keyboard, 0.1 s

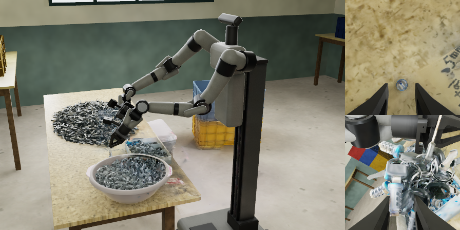R -229 712 1894, 31 12 -94, -62 78 -11, 25. L -297 787 1733, -62 79 5, 9 1 100, 27. Camera 856, 0 34 94, 100 0 0

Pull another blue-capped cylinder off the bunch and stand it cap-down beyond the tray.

R> x25 L> d4 r20 s5 i1 e1 j2
